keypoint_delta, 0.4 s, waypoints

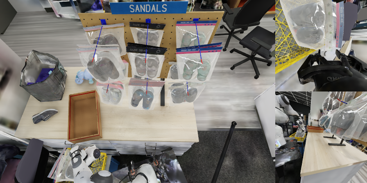R -630 1476 239, -73 67 13, -64 -74 23, 67. Camera 1447, -6 87 49, 100 6 0

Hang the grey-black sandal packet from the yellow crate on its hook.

R481498490488493506491478501
